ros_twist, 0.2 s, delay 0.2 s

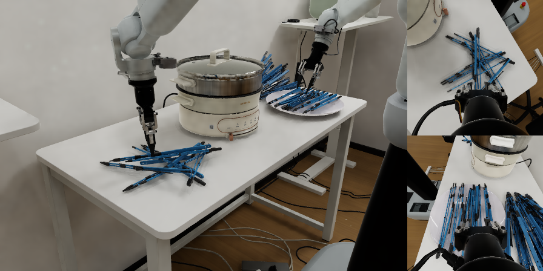R 517 -396 67, 4 52 -85, 100 0 5, 44. L 552 386 62, -9 1 -100, -84 54 8, 42. Camera -132 948 483, 61 -69 -40, -75 -66 0

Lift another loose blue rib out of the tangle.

right_twist: {linear: {x: 0.000, y: 0.007, z: 0.032}, angular: {x: 0.00, y: 0.00, z: 0.00}}
right_gripper: {position: 0.044}
left_twist: {linear: {x: -0.001, y: 0.001, z: -0.029}, angular: {x: 0.00, y: 0.00, z: 0.00}}
left_gripper: {position: 0.043}
